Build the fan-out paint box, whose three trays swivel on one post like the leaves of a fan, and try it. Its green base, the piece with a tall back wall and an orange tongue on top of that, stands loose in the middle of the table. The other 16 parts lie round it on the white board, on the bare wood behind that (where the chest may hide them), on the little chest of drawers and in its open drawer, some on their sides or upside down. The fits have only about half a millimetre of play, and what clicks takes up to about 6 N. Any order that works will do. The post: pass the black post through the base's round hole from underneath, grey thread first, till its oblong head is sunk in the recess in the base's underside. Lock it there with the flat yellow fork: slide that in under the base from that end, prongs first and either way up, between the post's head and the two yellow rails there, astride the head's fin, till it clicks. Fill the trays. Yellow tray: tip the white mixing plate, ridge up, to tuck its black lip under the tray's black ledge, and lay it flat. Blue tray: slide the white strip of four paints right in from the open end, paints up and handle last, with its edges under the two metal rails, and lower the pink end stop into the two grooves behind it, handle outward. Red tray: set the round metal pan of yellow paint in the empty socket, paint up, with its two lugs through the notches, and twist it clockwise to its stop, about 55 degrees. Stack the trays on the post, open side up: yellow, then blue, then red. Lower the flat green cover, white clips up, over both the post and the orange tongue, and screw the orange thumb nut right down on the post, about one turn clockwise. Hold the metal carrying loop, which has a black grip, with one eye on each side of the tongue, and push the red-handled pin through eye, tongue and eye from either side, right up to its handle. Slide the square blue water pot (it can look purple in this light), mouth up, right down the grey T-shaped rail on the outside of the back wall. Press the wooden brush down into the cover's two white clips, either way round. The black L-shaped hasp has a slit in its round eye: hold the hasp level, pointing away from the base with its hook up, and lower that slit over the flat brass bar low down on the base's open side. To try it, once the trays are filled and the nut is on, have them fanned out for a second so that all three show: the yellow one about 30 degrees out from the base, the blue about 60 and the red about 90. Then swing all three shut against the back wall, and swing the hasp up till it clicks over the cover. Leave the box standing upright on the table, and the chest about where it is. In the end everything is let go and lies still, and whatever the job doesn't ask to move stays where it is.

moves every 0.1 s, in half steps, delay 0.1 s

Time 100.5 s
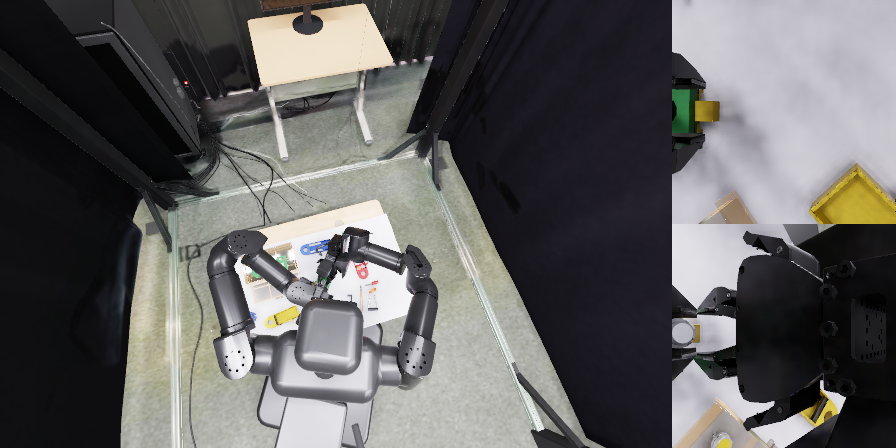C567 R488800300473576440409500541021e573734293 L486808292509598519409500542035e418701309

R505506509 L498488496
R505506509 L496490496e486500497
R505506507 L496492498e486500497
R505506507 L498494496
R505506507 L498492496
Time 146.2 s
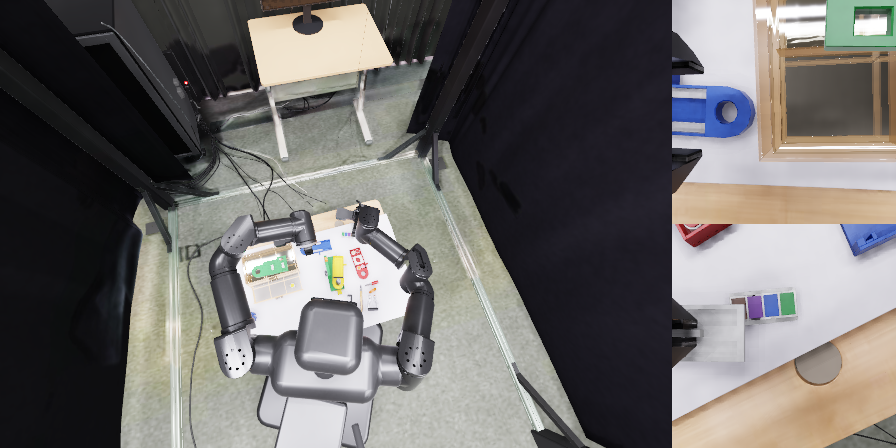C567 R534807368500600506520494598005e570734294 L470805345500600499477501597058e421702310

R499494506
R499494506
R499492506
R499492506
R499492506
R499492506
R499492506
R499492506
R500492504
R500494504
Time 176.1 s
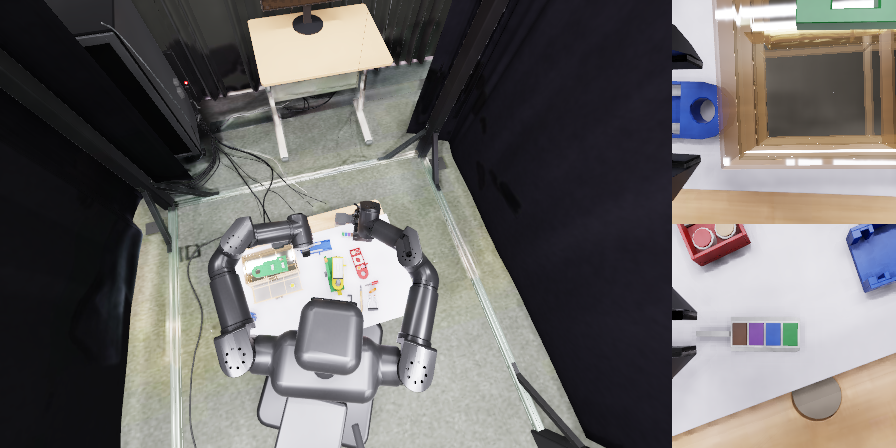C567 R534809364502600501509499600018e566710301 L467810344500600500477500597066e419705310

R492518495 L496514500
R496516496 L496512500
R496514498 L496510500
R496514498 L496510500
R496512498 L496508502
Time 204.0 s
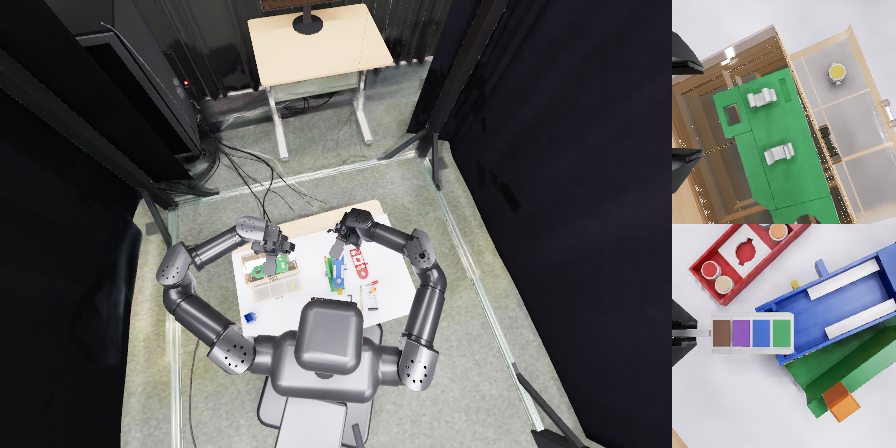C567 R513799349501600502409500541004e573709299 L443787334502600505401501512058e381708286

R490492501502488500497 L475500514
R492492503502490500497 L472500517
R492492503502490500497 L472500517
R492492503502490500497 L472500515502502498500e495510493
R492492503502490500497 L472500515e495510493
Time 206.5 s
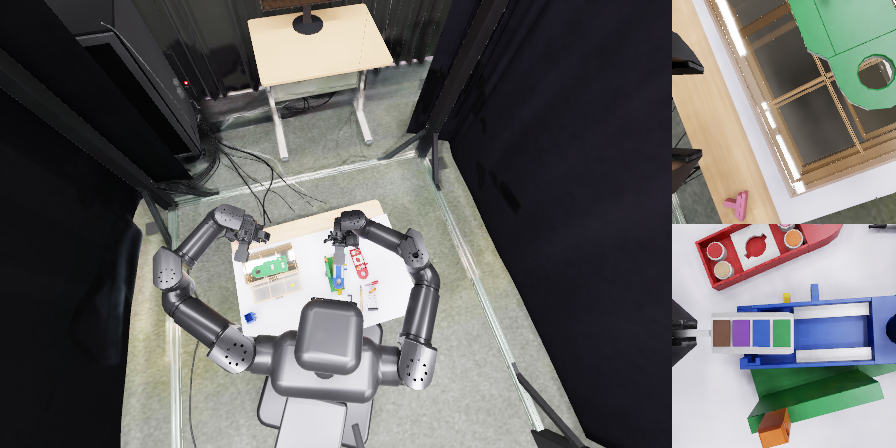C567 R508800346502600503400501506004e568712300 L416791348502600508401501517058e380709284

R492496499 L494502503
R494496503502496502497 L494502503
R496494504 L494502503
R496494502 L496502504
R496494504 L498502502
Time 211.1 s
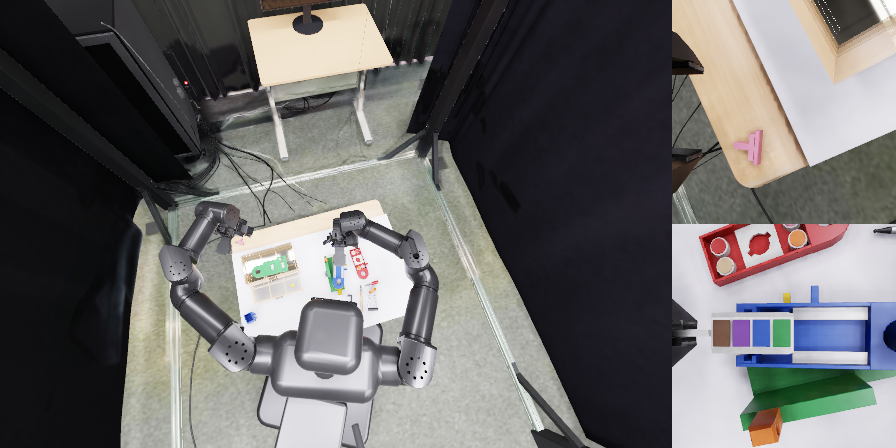C567 R506800345500600503400500500004e568715300 L394803360503599511402501522058e385711290

L483512506e507492509
L481508508
L483506508
L487506507
L487506505
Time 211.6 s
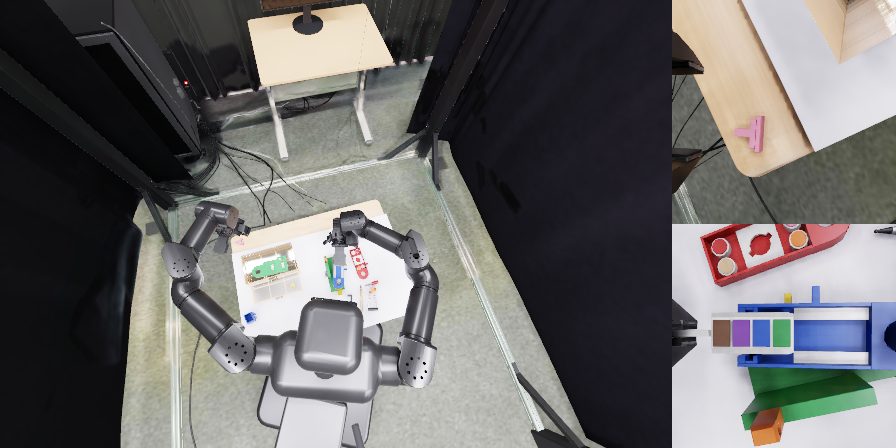C567 R507800345500600504400500500004e568715300 L390805362503599511402501522058e386711291

L489506505
L489506505
L491506505
L492506503
L492504503
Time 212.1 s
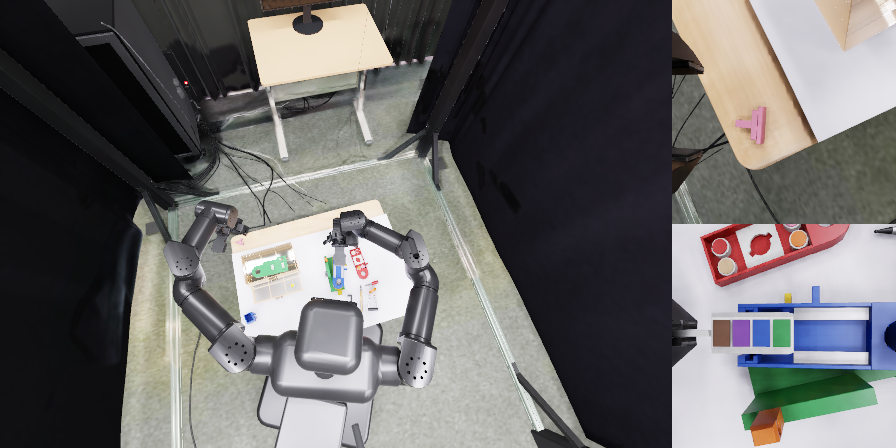C567 R507800345500600504400500500004e568715300 L388806363503599511402501522058e387711292

L492504503500502502500
L494504503
L496504502
L494504501
L494504501
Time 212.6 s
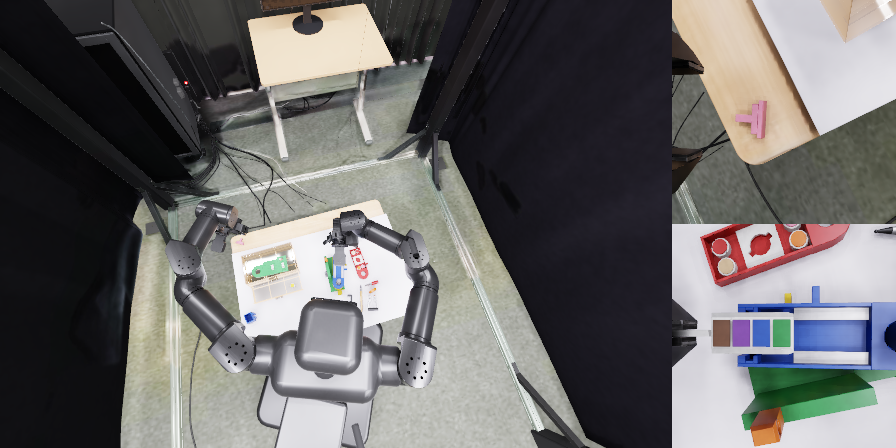C567 R507800345500600504400500500004e568715300 L387807363503599511403500523058e388712293

L496502504
L496502504
L494504501
L494504501
L496504502
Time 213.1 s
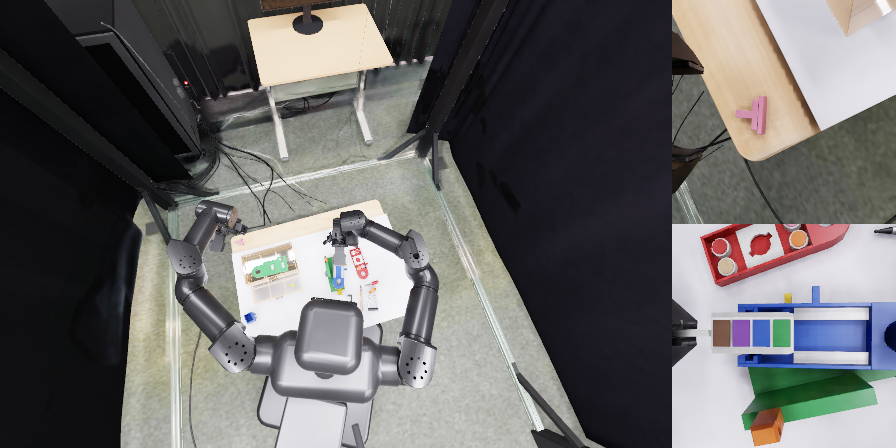C567 R507800345500600504400500500004e568715300 L386807364503599511403500523058e389712293

L496504504
L494504501
L494502501
hold
hold
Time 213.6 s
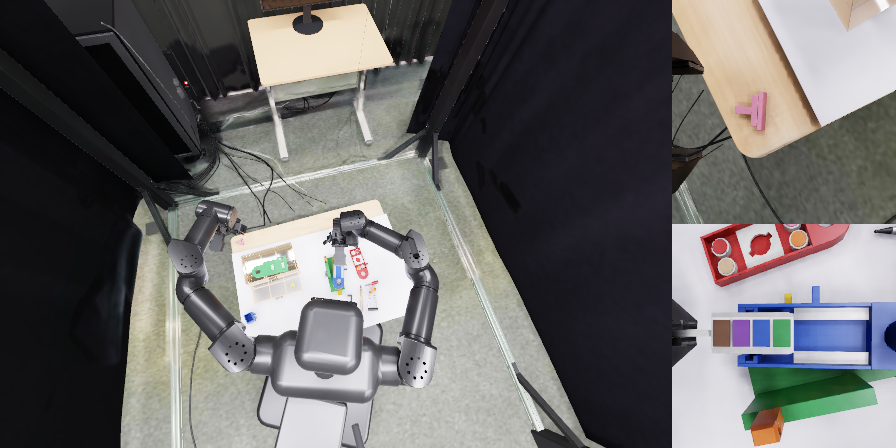C567 R507800345500600504400500500004e567715300 L385808364503599511403500523058e389712293

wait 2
R497504506498500500497
R495508510496500500497
R495508506
R498508498
R500506496
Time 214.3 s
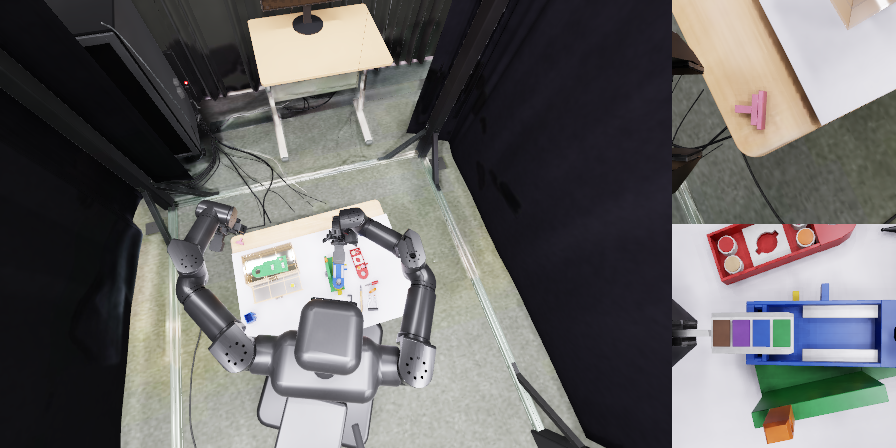C567 R506800347501600503400501500004e565715300 L385808364503599511403500523058e389712293

R498506496
R498504496
R498504496
R498506496
R500506496
R501504494
R501504494
R500504496
R500504498
R500504498
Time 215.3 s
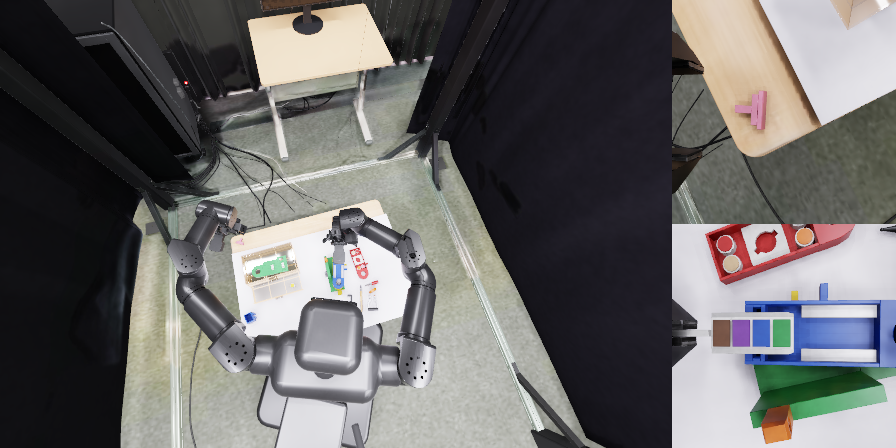C567 R506800347500600502400500500004e565715300 L385808364503599511403500523058e389712293

R498504496
R498506496
R498506496
R498506496
R498506496
R498506496
R500504498
hold
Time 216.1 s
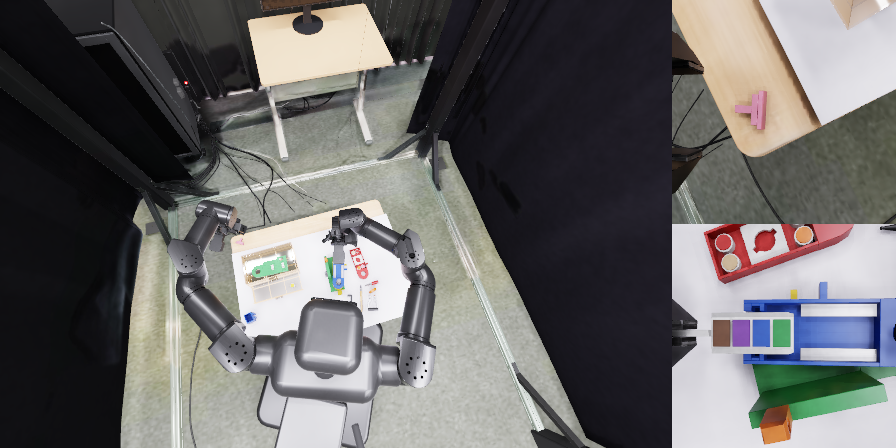C567 R506801346501600502400501500004e565716300 L385808364503599511403500523058e389712293

hold
R500502498
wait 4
R500506498
R502512498
R502514500
R502514500
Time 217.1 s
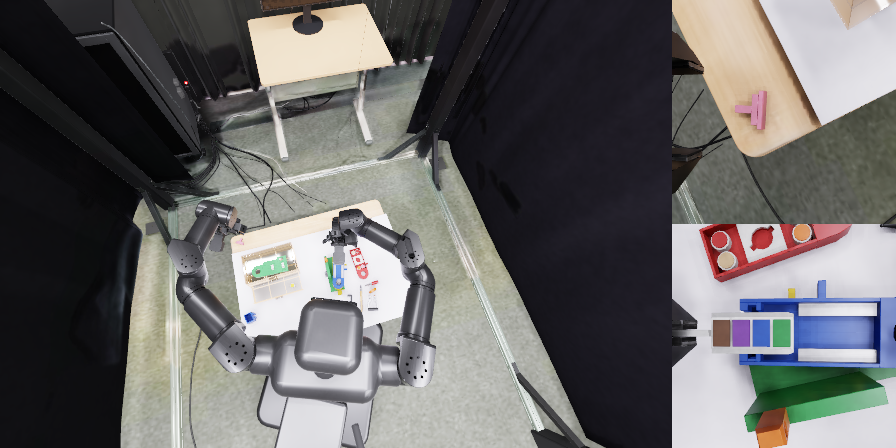C567 R506803346500600502400500501004e565717300 L385808364503599511403500523058e389712293

R500514500
R502514500
R502508500
Re506510497
Re506508497
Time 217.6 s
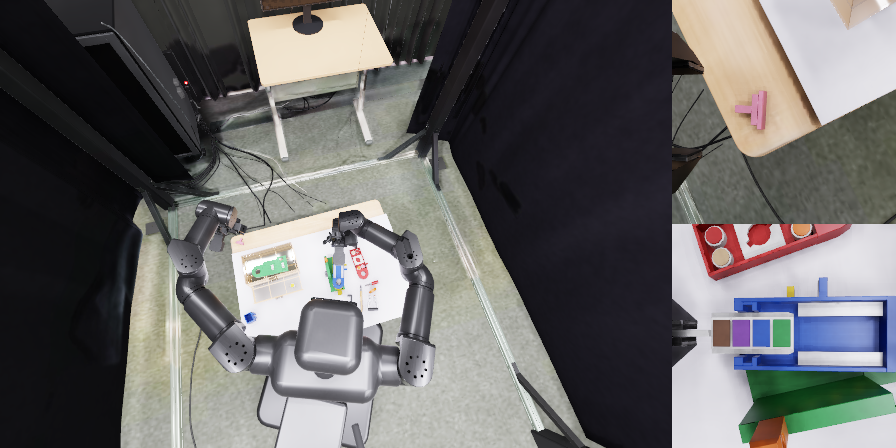C567 R506805346501600502400501500004e564718300 L385808364503599511403500523058e389712293

hold
R500502502
R500504502
hold
hold
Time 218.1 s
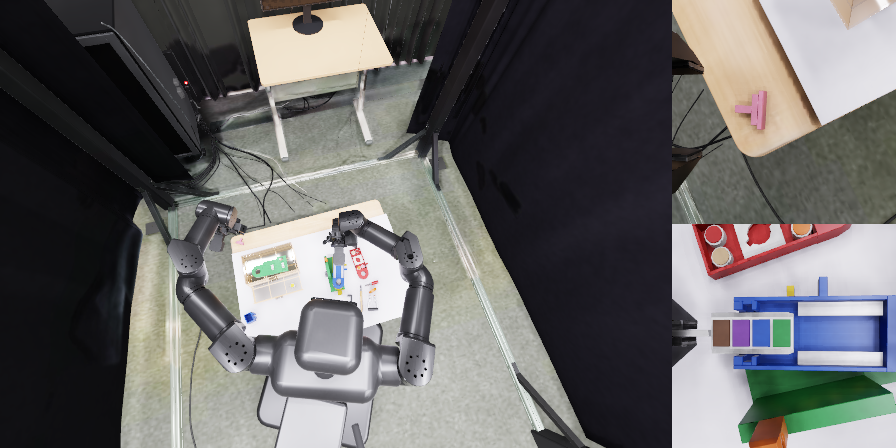C567 R506805346500600502400500500004e564719300 L385808364503599511403500523058e389712293

hold
hold
R502502500
R502504500
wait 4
R500502496
R501502492
R501502488
R502502484
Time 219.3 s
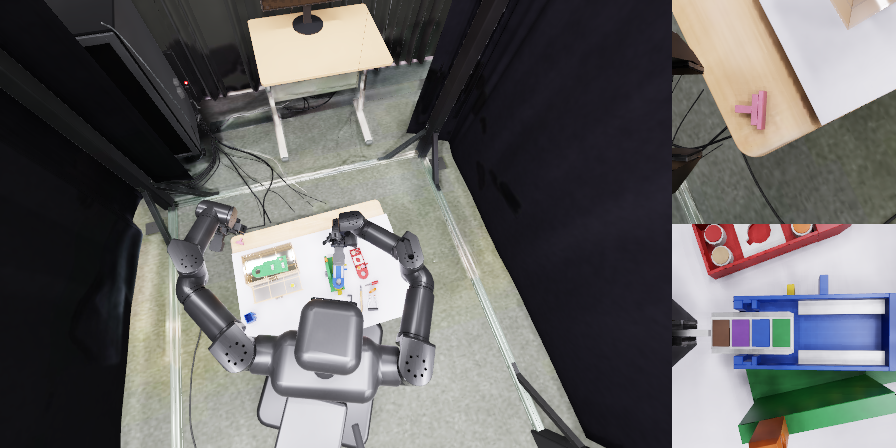C567 R506805346500600502400500501004e565719300 L385808364503599511403500523058e389712293

R502502484
R502502484
R501502490
R501502494
R501502494e506508497
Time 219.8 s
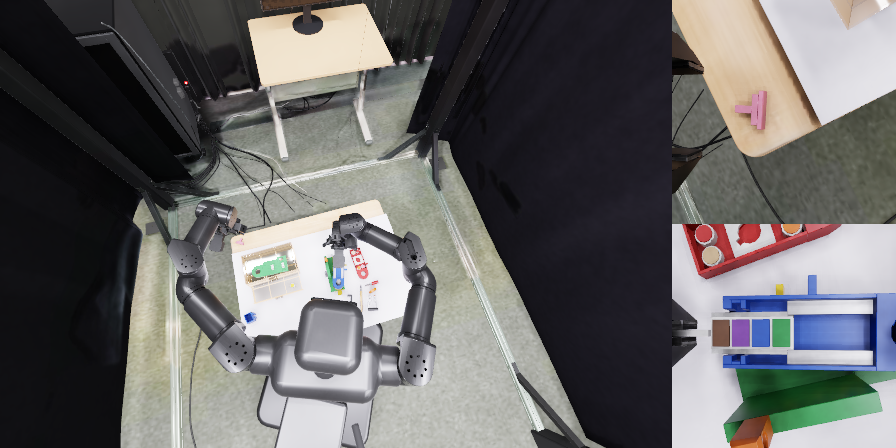C567 R506805344500600503400500501004e567719299 L385808364503599511403500523058e389712293

R501502494e506508497
R501502494
R501502494
R500502496
R500502496
hold
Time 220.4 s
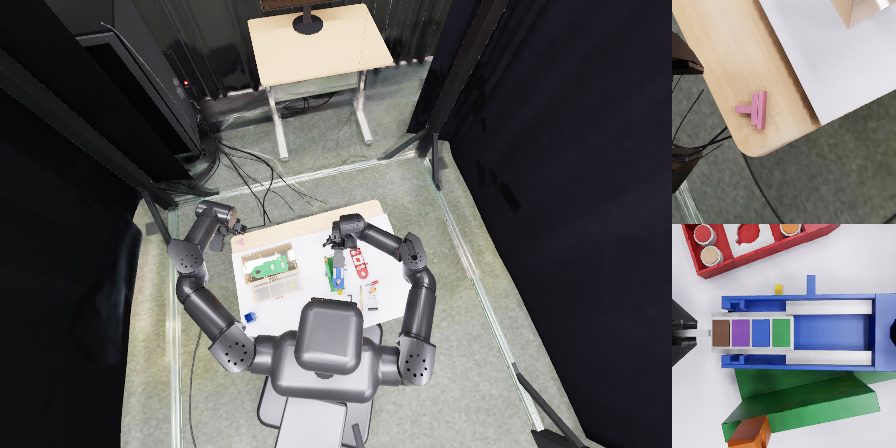C567 R506805343500600502400500501004e567720299 L385808364503599511403500523058e389712293

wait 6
R500502498500502500514
R500502498500502500508
R500502498500500500505
R502496504
R501494506
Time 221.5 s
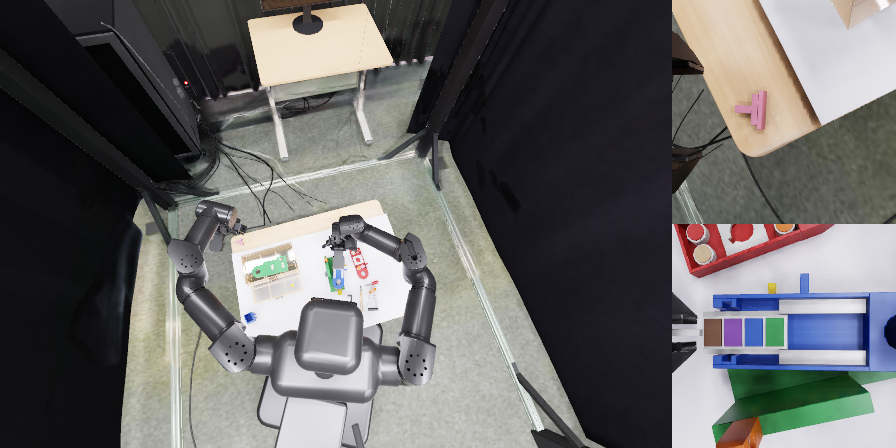C567 R506806342501600502400501501012e567721299 L385808364503599511403500523058e389712293

R501494506
R500494516
R502494522500502502500
R500492524
R500492518
R498492518500500500500
R498492520
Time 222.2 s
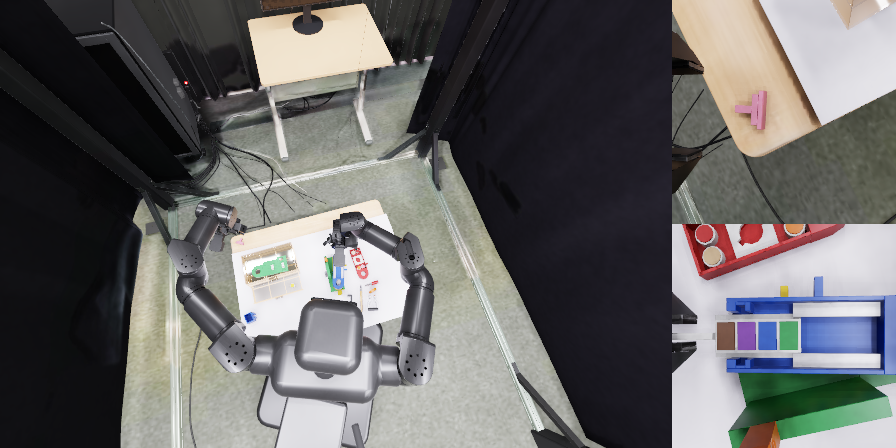C567 R506807345500600500400500501012e565721300 L385808364503599511403500523058e389712293

R498490524
R500490524500502502500
R498490518
R499492512
R497492508
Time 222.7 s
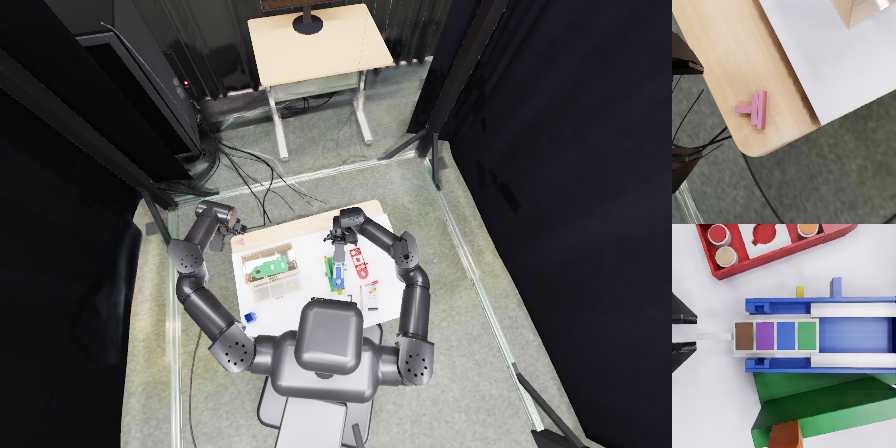C567 R506806348500600499400500501012e561721300 L385808364503599511403500523058e389712293

R499492506
R499492506
R499492508
R499492508
R499492508
R497492508
R497492508
R499492508
R499492508
R499492508
R497492490502500500488
R497490470502500500488
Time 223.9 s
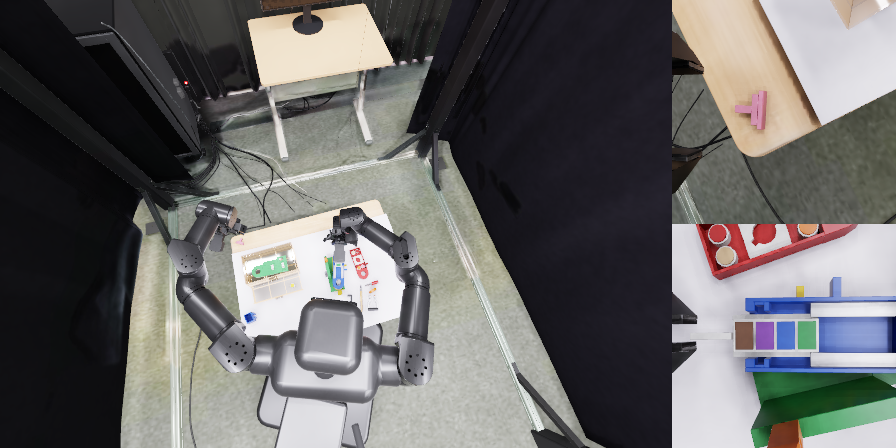C567 R506806347500600499400500501005e563721300 L385808364503599511403500523058e389712293

R498490460502500500495
R498490464
R496490476
R498492482
R498494484
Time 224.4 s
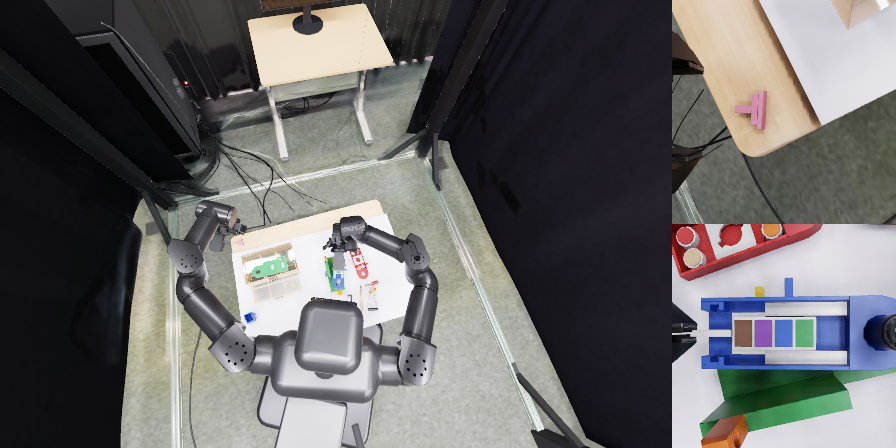C567 R506805338500600500400500501000e570720299 L385808364503599511403500523058e389712293

R497494486
R499494488
R499496490
R499496490
R499496490
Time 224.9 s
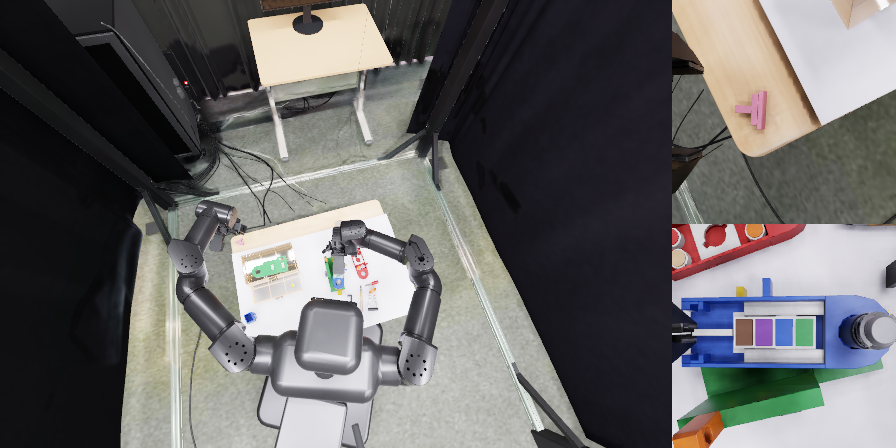C567 R506805335500600500400500501000e573720298 L385808364503599511403500523058e389712293

R501496494
hold
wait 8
R500500500
R500500498
hold
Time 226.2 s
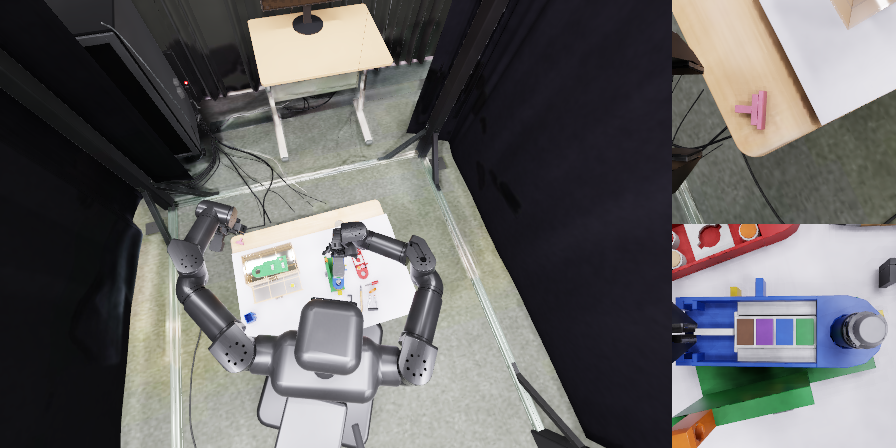C567 R506804334500600500400500502000e574720297 L385808364503599511403500523058e389712293

hold
hold
hold
L500500500502500500464
L500500500502500500463
L502500500500500498474
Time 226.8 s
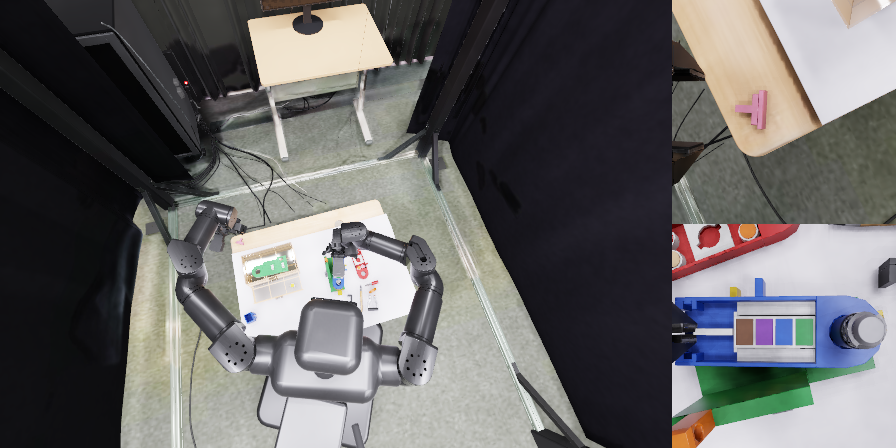C567 R506804334500600500400500502000e574720297 L385808364502599512403500523030e389712293

L502500500500500498491
hold
hold
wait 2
L499512494496502502500
L499522490492502503500
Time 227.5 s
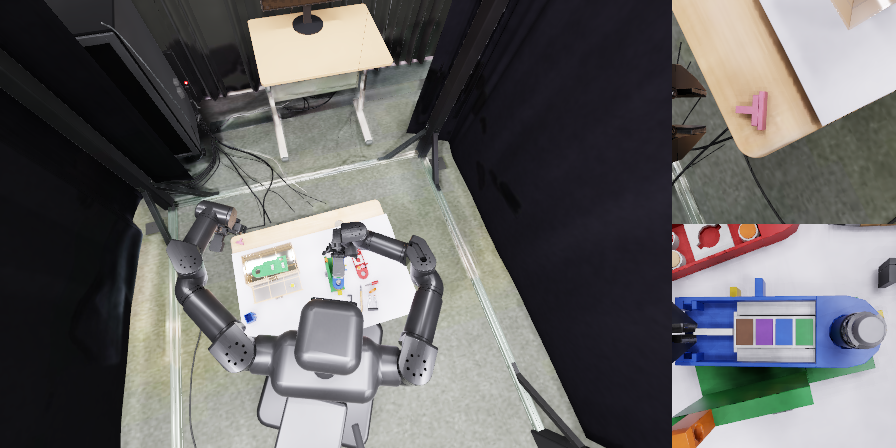C567 R506804334500600500400500502000e574720297 L385808364503599511403500523022e390713294

L499526488490502503500
L497524488490502503500
L495522487490502503500
L497520488492502503500
L495518489494500503500
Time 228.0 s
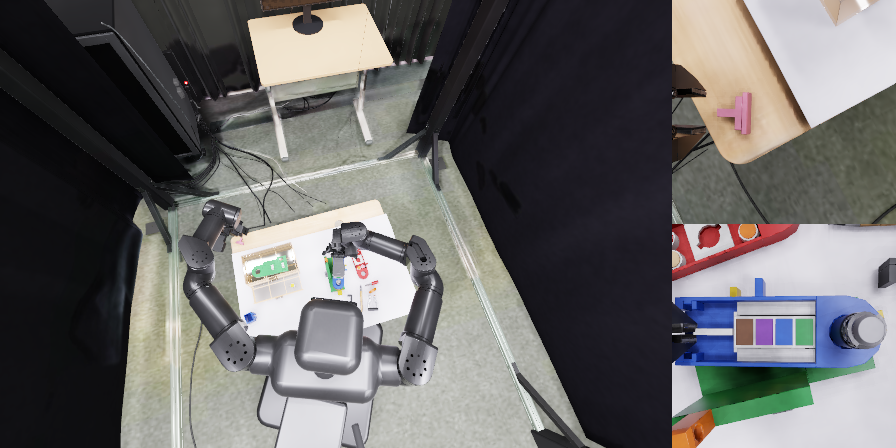C567 R506804334500600500400500502000e574720297 L385814362501600503403500526022e395715297

L497516492
L499514494496500502500
L498514496
L498512498
L496510496498502502500
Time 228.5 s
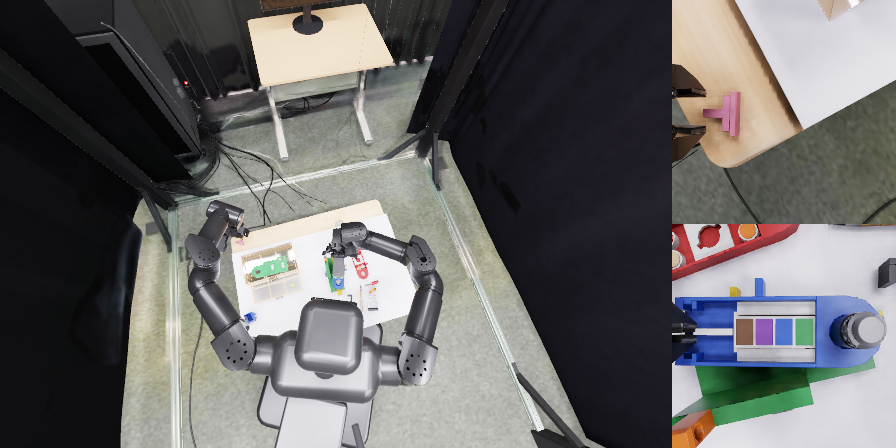C567 R506804334500600500400500502000e574720297 L385817361500600501403500525022e397717299

L500510496
L502510498498500500500
L498508498
L498506498
L498506498
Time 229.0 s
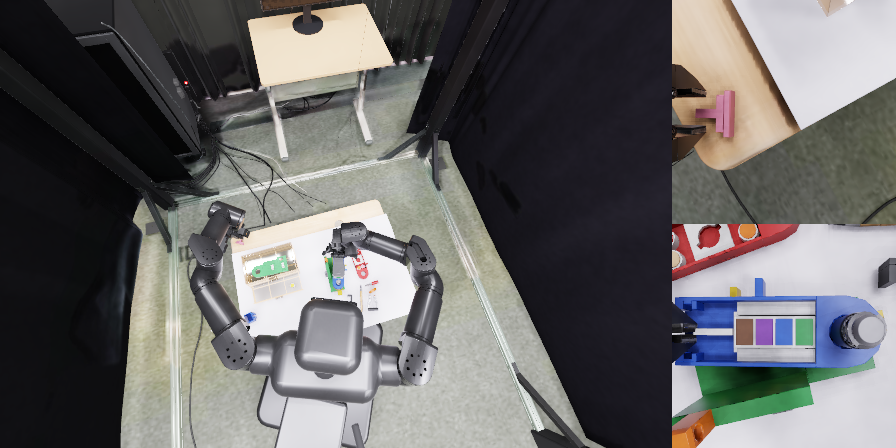C567 R506804334500600500400500502000e574720297 L385819360500600500403500526022e398719299

L498508498
L500506500
L500506500
L500506500
L498506498
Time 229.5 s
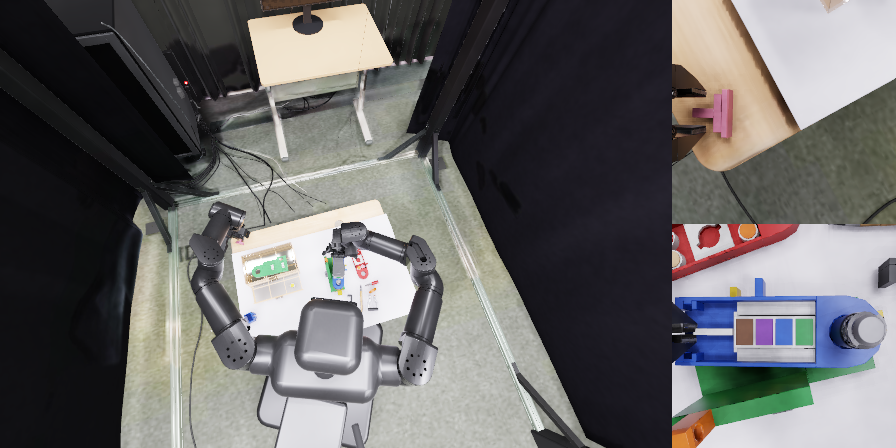C567 R506804334500600500400500502000e574720297 L385820361500600500403500526022e399719300

L500506498
L500506498
L500506500
L500506500
L500506500
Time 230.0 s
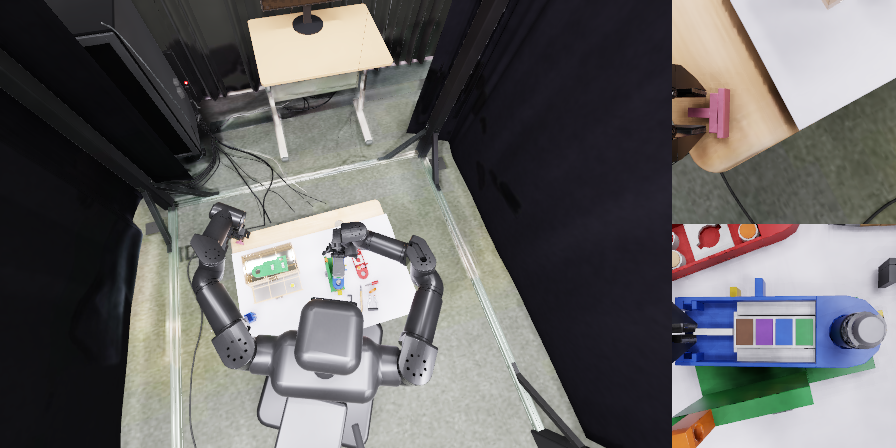C567 R506804334500600500400500502000e574720297 L385821360500600500403500526022e399720300

L498506498
L498504498
hold
hold
hold
L500500500498500500478
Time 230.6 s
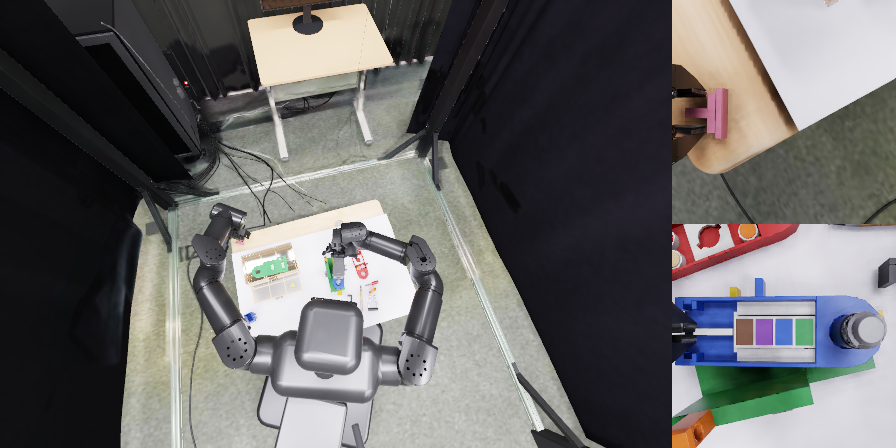C567 R506804334500600500400500502000e574720297 L385822360500600500403500526022e400721300

L500500500498500500478
L500500500500500502488
L500500498500500502494
L500500498500500500494
L500500498500500500494
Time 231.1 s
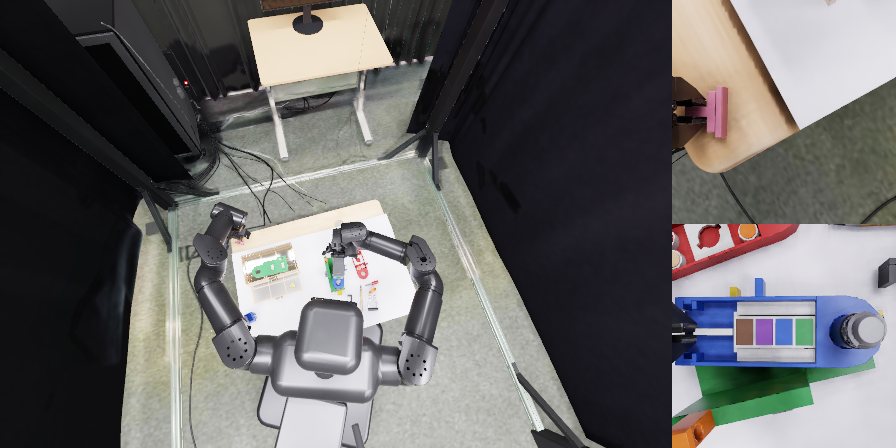C567 R506804334500600500400500502000e574720297 L385822360500600499403500526007e400721300

hold
hold
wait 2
R500492502 L504490498
R500482504 L506478499
R499474508 L508468503
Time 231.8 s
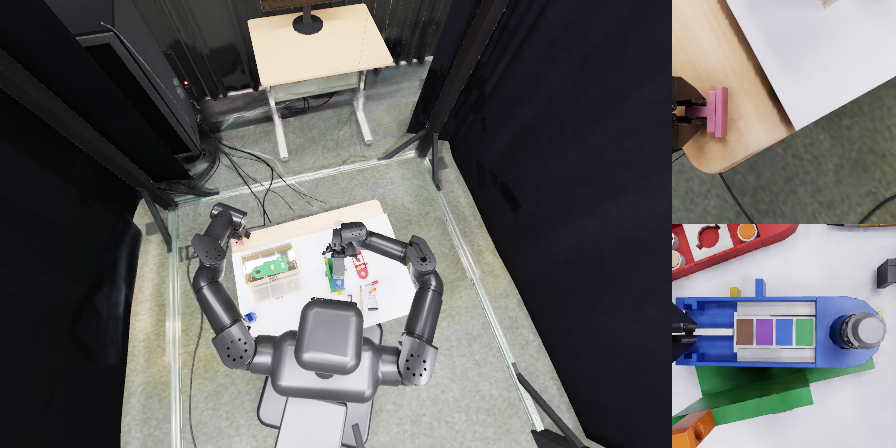C567 R506803333500600500400500501000e574720297 L385821360499600499403500526007e399719299

R499472512 L508468503
R501472512 L508468501
R501474512 L508472501
R506482505500498498500 L516476502
R512490497498496498500 L522480500
